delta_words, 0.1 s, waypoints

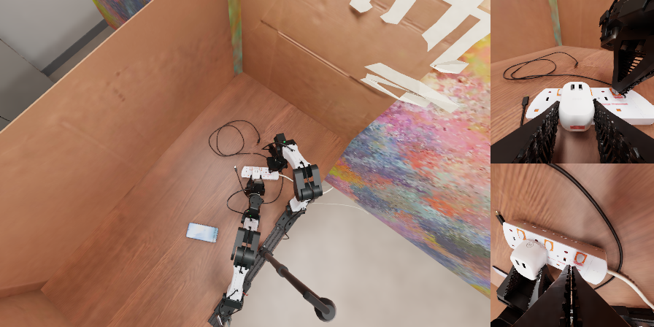R 142 1259 331, -30 93 -21, 93 34 14, 0. L 65 1269 293, 6 23 97, 100 2 -6, 44. Camera 1314, 1 96 28, 100 -1 0

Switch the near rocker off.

R left 12 up 1 near 12 tipnear 4 tipleft 10 L right 1 down 14 near 8 tipnear 3 cw 1 close 18
